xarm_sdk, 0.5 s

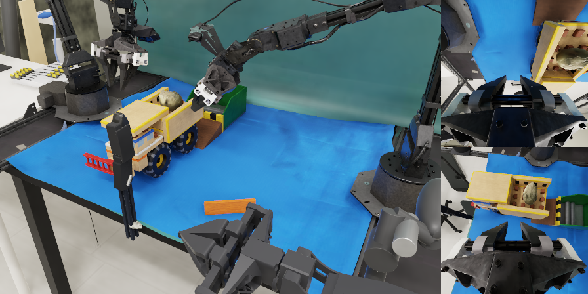R -88 -4 182, -11 66 -74, 99 16 0, 29. L -91 241 184, -22 2 -97, 0 -100 -2, 34. Camera -777 -448 546, 75 42 -51, 49 -87 0
right.set_servo_cartesian([-88.5, -3.6, 181.8, 180.0, -42.0, 99.1])
right.set_gripper_position(400)
left.set_servo_cartesian([-91.1, 240.8, 184.0, -179.0, 12.9, 0.1])
left.set_gripper_position(472)

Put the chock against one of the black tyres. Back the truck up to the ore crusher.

right.set_servo_cartesian([-116.0, -65.1, 148.5, 179.3, -50.7, 107.0])
right.set_gripper_position(390)
left.set_servo_cartesian([-93.1, 215.2, 187.4, -179.6, 11.0, 0.0])
left.set_gripper_position(477)
